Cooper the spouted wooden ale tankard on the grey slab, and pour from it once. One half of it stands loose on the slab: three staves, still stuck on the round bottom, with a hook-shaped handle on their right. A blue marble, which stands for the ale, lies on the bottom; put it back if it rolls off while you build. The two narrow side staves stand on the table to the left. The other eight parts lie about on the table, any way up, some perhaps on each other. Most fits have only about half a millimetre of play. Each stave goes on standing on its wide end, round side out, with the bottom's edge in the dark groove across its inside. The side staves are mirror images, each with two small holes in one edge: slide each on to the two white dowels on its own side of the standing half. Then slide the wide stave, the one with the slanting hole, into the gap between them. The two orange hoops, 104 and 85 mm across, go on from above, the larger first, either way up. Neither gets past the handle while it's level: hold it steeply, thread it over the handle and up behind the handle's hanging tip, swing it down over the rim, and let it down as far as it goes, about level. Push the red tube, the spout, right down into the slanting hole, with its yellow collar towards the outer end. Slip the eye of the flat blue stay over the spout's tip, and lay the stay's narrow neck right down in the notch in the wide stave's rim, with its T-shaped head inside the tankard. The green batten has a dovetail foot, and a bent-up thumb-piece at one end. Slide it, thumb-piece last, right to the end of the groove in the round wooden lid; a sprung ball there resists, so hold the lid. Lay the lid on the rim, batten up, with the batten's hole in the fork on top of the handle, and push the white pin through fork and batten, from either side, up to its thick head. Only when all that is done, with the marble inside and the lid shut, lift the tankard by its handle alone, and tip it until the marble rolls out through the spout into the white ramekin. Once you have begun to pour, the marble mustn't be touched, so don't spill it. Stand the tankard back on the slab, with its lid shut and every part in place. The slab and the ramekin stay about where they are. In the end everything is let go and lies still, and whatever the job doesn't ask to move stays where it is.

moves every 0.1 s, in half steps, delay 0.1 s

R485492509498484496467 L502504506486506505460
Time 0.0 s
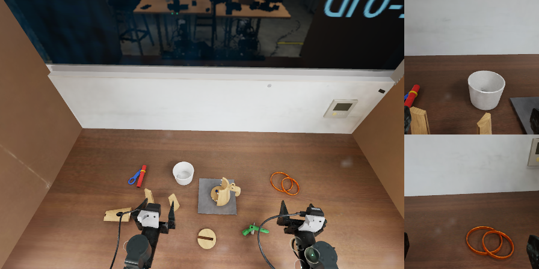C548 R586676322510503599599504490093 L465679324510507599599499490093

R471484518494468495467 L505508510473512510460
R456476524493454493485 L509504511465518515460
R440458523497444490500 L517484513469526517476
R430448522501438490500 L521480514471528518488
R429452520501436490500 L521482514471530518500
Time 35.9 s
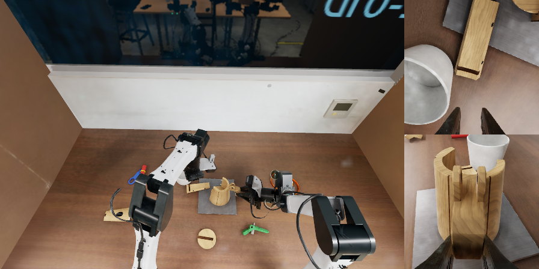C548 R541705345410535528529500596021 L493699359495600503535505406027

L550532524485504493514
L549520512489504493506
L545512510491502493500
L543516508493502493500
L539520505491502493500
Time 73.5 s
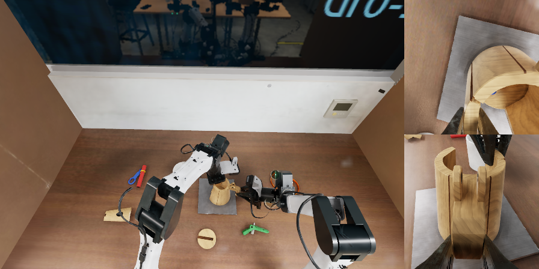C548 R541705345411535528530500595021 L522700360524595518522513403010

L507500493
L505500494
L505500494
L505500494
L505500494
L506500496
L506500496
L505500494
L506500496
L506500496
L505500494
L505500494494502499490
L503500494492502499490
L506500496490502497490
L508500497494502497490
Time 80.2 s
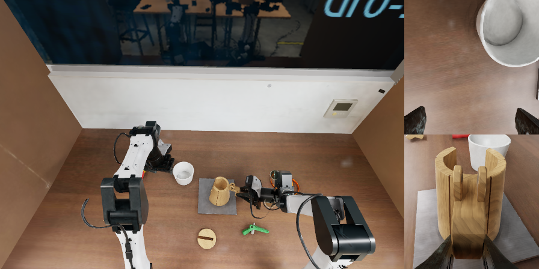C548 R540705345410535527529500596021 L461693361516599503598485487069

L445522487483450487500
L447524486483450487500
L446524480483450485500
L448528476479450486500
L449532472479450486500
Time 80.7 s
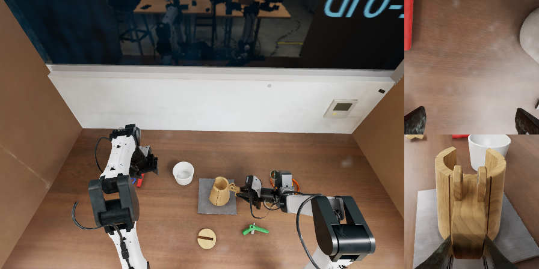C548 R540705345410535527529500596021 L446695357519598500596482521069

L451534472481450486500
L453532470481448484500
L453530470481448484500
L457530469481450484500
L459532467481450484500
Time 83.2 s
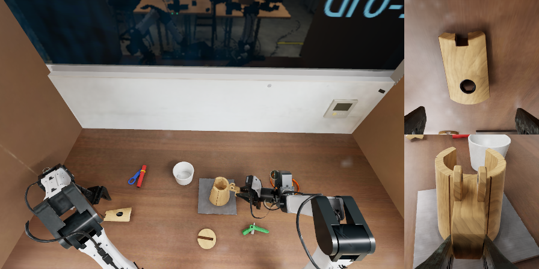C548 R540705345410535527529500596021 L407709326543590500502499600069

L502514496497490490500
L504512500499492492500
L508512503499494492500
L508512503501496492500
L508510503501496492500
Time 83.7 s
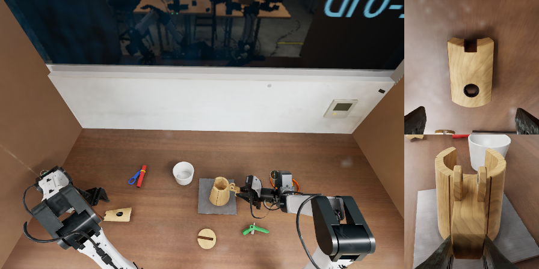C548 R540705345410535527529500596021 L406710325543590500498501600069

L506510503501498492500
L504510502501498494500
L502508502
L502504502
hold
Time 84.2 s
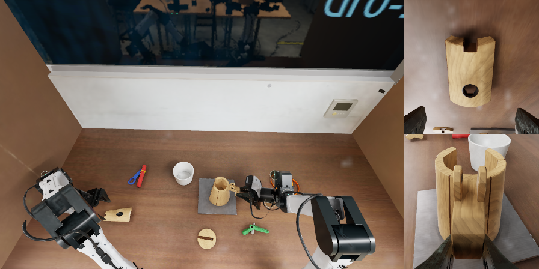C548 R540705345410535527529500596021 L407711325546589501497501600069

hold
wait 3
L510516499
L518534498
L518524497
L516516497
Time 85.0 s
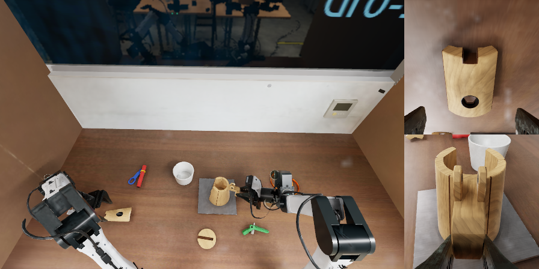C548 R540705345410535527529500596021 L408715325546589502496500600069

L514514503
L516518503
L518516504
L515508507
L515506507
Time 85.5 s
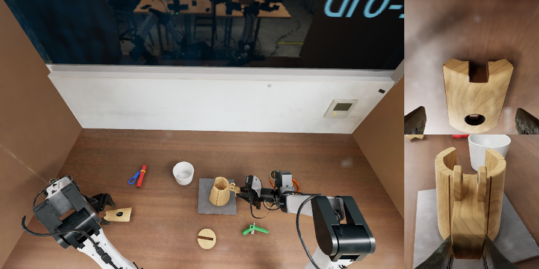C548 R540705345410535527529500596021 L410720324547588502496500600069

L513508507
L512508505
L512508505
L513510507
L515512507
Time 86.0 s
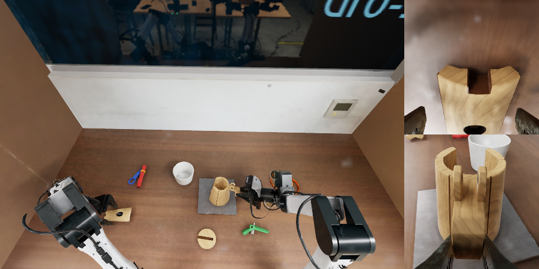C548 R540705345410535527529500596021 L412723324546589502496500600069

L512506505
L510502503
L506500505
L504498506
L504498506
L504498506
L504498506
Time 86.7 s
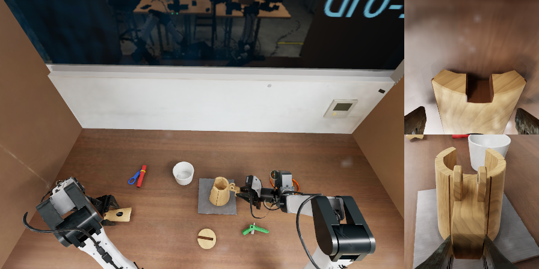C548 R540705345410535527529500596021 L413724324546589502496500600069

L502498504
hold
hold
hold
L498500500498500500460
L498498500498500500460
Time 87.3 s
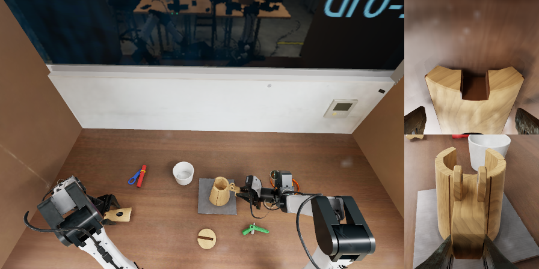C548 R540705345410535527529500596020 L414724325547588502496500600061

L498500500500500500460
L498498502500500500460
L498498502500500500460
hold
hold
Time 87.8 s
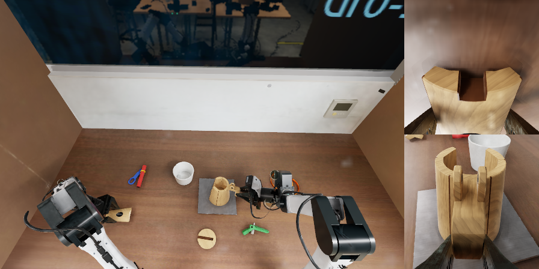C548 R540705345410535527529500596020 L414724325547588501496501600052

L500474502504504504490
L504448504508508505490
L507444509517516513490
L503442518528522520490
L507448517534530523490
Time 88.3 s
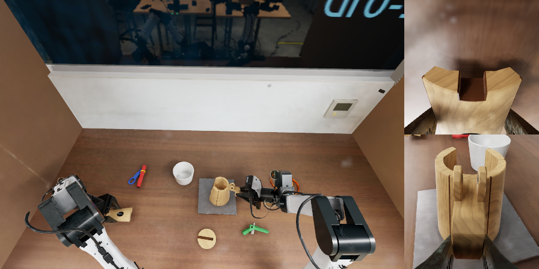C548 R540705345410535527529500596020 L415720325546589501499499600052

L519458508536536521490
L525466506536540521490
L525466506536540523490
L525466508538540523490
L525466508538540523490
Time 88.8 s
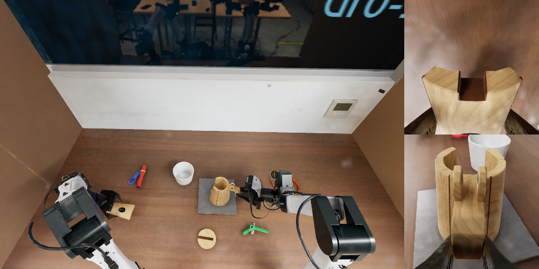C548 R540705345410535527529500596020 L418714328535593512520480596052

L527466508538542521490
L527468510538542521490
L527470510538544521490
L529470510538544523490
L531472509538544523490
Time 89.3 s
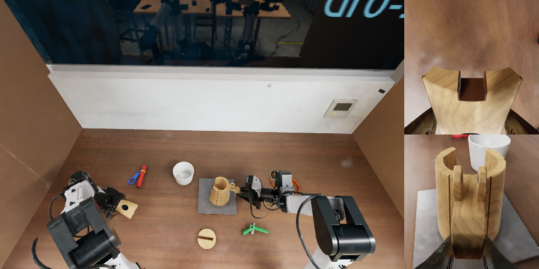C548 R540705345410535527529500596020 L422710331526593526544465583052

L531472509540544523490
L529474508538544523490
L531476507538544523490
L531478509540544523490
L533480509540544523490
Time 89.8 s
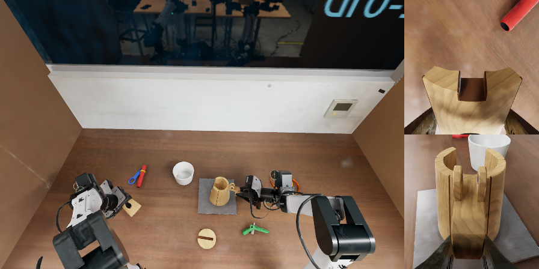C548 R540705345410535527529500596020 L426707334521589541567457560052

L533480507538544523490
L535482509538544523490
L535482509538544525490
L535484507540546525490
L537486507540546525490
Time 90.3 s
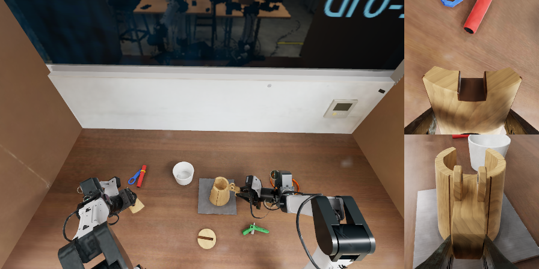C548 R540705345410535527529500596020 L430706337520581555584457532052

L537486507540546525490
L537488507538544525490
L537488507538544525490
L537490507540544525490
L539490505540544525490
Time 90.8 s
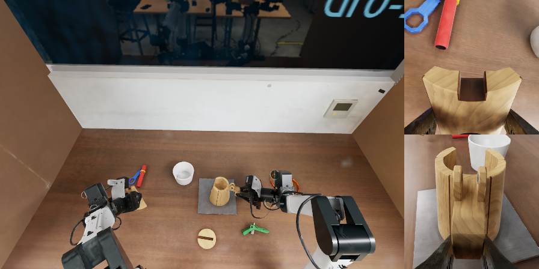C548 R540705345410535527529500596020 L434706340524571567594466503052

L540492503538546523490
L540492503538546523490
L539494505538544523490
L538502501534540519490
L536506497527534516490
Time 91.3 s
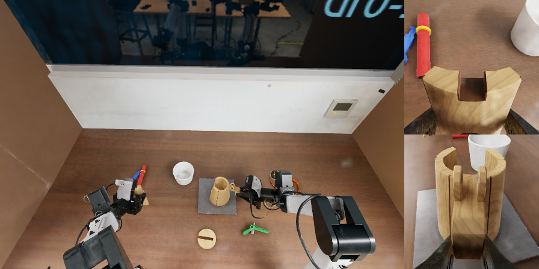C548 R540705345410535527529500596020 L438705343531558575595483474052

L534504495525532516490
L534502497525532516490
L534502497525532516490
L528502494519526512490
L521502490513518507490
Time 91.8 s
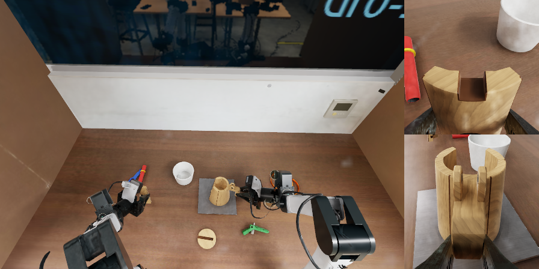C548 R540705345410535527529500596020 L442706345538551577591496458052

L517498491510512505490
L513498491508508503490
L513498491506508501490
L511498491506506501490
L509498493506506501490
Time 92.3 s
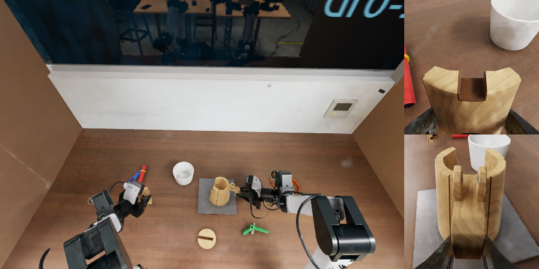C548 R540705345410535527529500596020 L444706344541550577588499453052

L506496498
L502494500
L500496500
L498496500
L498496500
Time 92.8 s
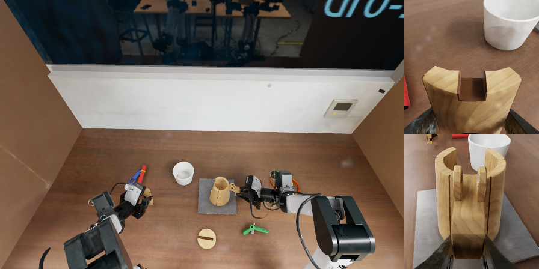C548 R540705345410535527529500596020 L445706343543548576587500451052

L498496500
L498496500
L498498500
hold
hold
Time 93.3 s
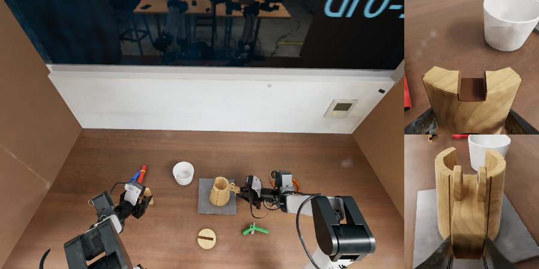C548 R540705345410535527529500596020 L445706344542548577587501451052

hold
L498510500
L498518500
L500524500
L502532498496498494490
L502530496494498495490
L503530494494498495490
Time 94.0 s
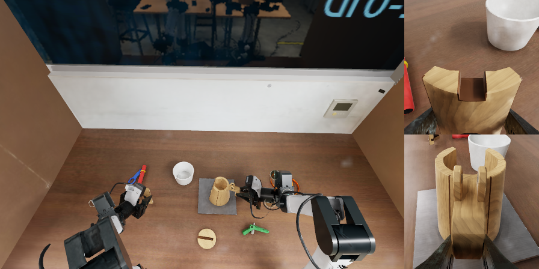C548 R540705345410535527529500596020 L444707344542547578587504451052

L504530496494498495490
L502530496494498495490
L502524496491498493490
L502518496494498495490
L502514496494498495490
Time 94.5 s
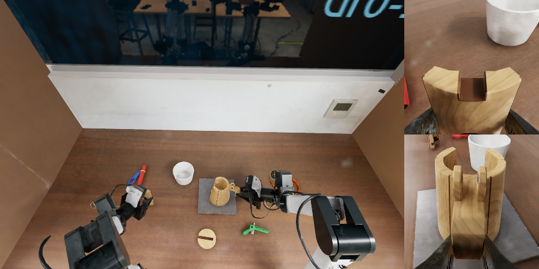C548 R540705345410535527529500596020 L444710344542547578587504451052

L502514496494498495490
L502514498494498495490
L502512498496498494490
L500508498
hold
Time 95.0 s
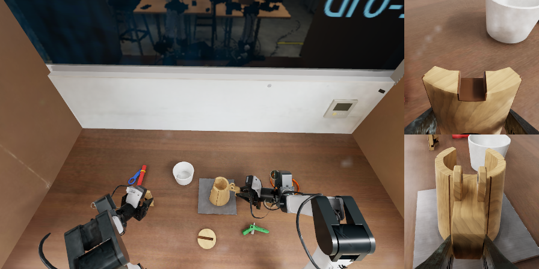C548 R540705345410535527529500596020 L445711343542547577588501452052

hold
hold
L500500500500500500519
L500500500500500500519
L500498500500500500516
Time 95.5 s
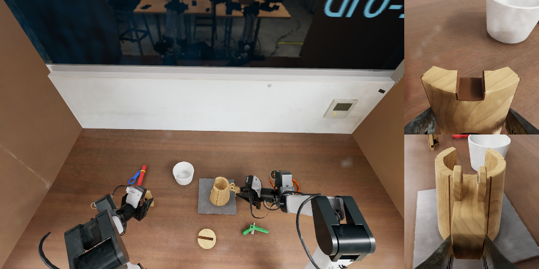C548 R540705345410535527529500596020 L445711343542547577588500452061

hold
L498498500
hold
L489486483
L479476466
L471454466502496506500
L470438478507494513500
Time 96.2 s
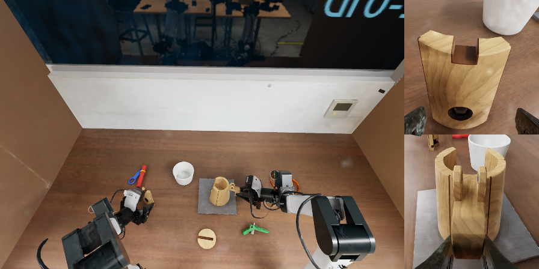C548 R540705345410535527529500596020 L444712338543550575589491455069

L478434498501486514500
L479434512493478511500
L480440520481466508500
L480446524474458504500
L478452524472454504500
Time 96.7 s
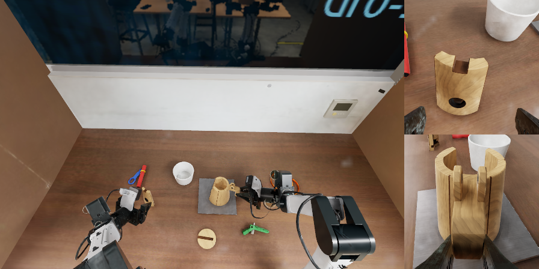C548 R540705345410535527529500596020 L444703335536556575593489464069

L474456522470450503500
L472458522470448503460
L470456523472446504460
L470456523472446506481
L472456520472444506500
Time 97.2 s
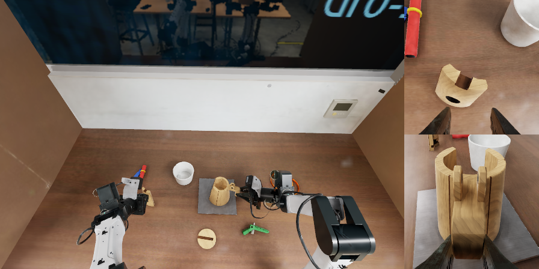C548 R540705345410535527529500596020 L445698337521573565598480491031

L470458523474444506500
L470464521474444506500
L471470518472444506500
L475468518474446506500
L474466522474446506500
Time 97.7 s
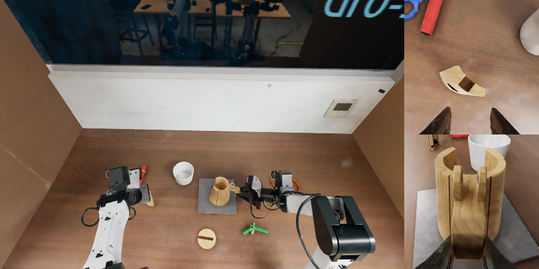C548 R540705345410535527529500596020 L446694338507587550595480522030

L476464522476446506500
L478466522477448508500
L480468520477448508500
L480472522479450508500
L482474522479450508500
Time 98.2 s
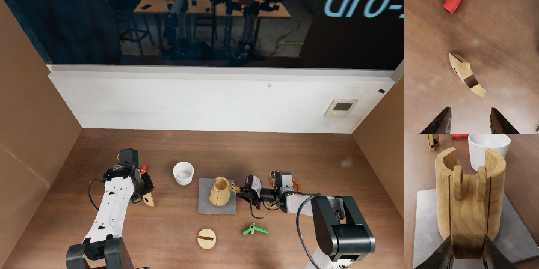C548 R540705345410535527529500596020 L446691339498596527585487552030

L484478521479452508500
L486482523479454508500
L486486523479454508500
L488490521479454508500
L490496521479454508500
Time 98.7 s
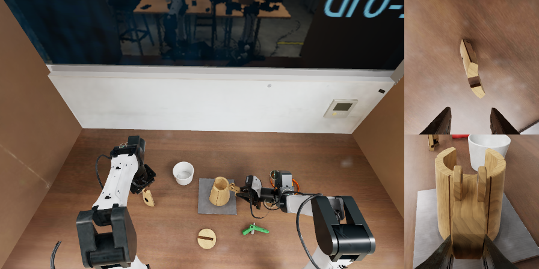C548 R540705345410535527529500596020 L446690340495600504567500574030

L492498519477454508500
L491496517487468509500
L489492517497482510500
L491486513503492510500
L491486511503498510500
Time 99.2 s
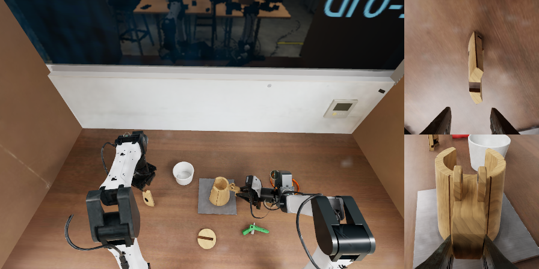C548 R540705345410535527529500596020 L446692341497599489550511586030

L491490509503500510500
L491490509503500510500
L491492507503500510500
L490494503501500508500
L494496501
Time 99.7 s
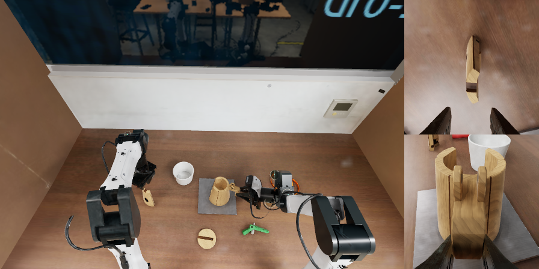C548 R540705345410535527529500596020 L446690343494599490548511587030

L496498500
hold
hold
hold
hold
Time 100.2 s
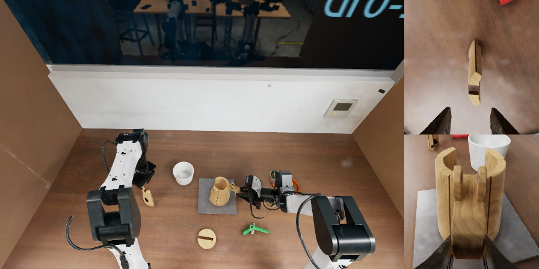C548 R540705345410535527529500596020 L445690343492599490548512587030

L502520498
L502538498
L503542492
L503540484494500497500
L501536486
L501530488
L501530488
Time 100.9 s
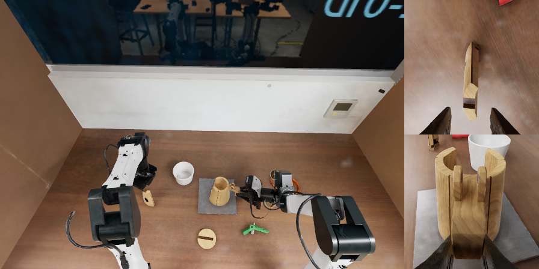C548 R540705345410535527529500596020 L445695343492599491548512587030

L501530488
L501532486
L499532486
L499532486
L499532486
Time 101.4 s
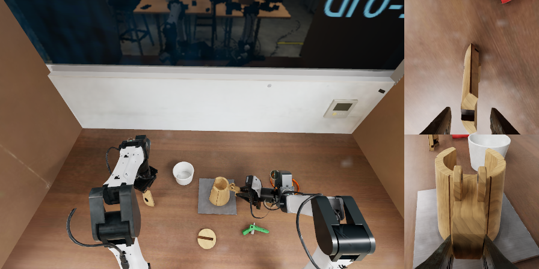C548 R540705345410535527529500596020 L445699343492599491548512587030

L499526486
L499520486
L497516488
L497514488
L499514488
L499514488
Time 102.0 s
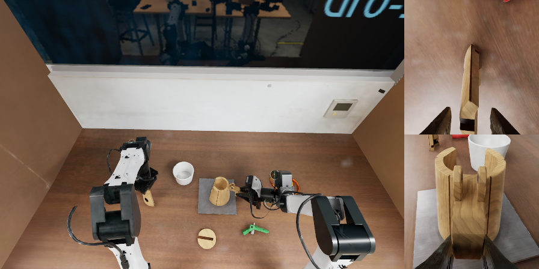C548 R540705345410535527529500596020 L445701342492599490548512587030

L499510492
L500504496
hold
hold
hold
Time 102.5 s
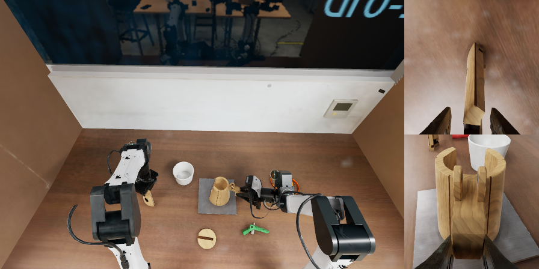C548 R540705345410535527529500596020 L445702341492599489548513587030

hold
hold
hold
hold
L500500500500500500469
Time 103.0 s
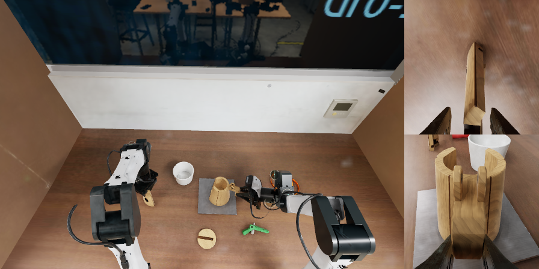C548 R540705345410535527529500596020 L445702341493599489549513586030

L500500500500500502469
L500500500500500502489
L500500500500500500489
L500500500500500500489
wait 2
L504478502502502502490
L508456503502506502490
L523456510504518502490
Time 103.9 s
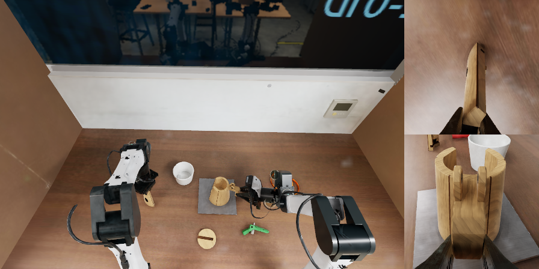C548 R540705345410535527529500596020 L445702341493599488549514586012

L538460525508530501490
L558470527510544501490
L566474525508550501490
L568476522506552501490
L568476522506552499490
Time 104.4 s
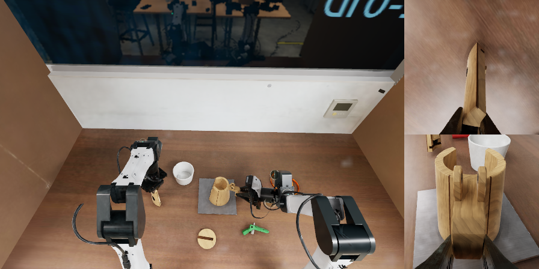C548 R540705345410535527529500596020 L455700342492599489566513574012

L568476522504552500490
L570478518502552498490
L574482518500552498490
L574484516500554498490
L576484518500554496490
